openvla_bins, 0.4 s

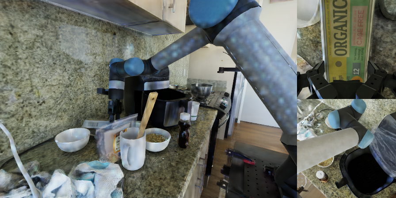R -163 109 697, -3 100 -7, 8 7 99, 83. Camera 357, 1 -97 -25

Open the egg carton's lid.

128 127 129 123 128 128 218
